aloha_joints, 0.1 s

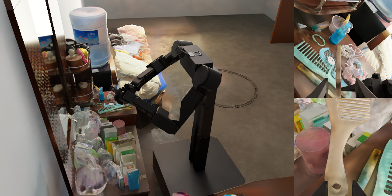R joints -12 49 38 -100 -45 7 16, 539 -198 69, 69 58 -43, 64 -76 0, 25. L joints 31 4 -29 88 52 2 -61, 596 -122 193, 34 -85 -40, -63 -52 58, 30. Torso joints 80. Base. Camera 793 1466 1254, -21 -80 -56, -97 25 0
[0.545, 0.066, -0.506, 1.536, 0.905, 0.040, -1.065, 0.30, -0.212, 0.848, 0.660, -1.749, -0.777, 0.128, 0.281, 0.25, 0.080, 0.000, 0.000, 0.000]

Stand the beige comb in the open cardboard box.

[0.572, 0.071, -0.564, 1.497, 0.927, 0.061, -1.003, 0.24, -0.212, 0.848, 0.660, -1.749, -0.777, 0.127, 0.280, 0.20, 0.080, 0.000, 0.000, 0.000]
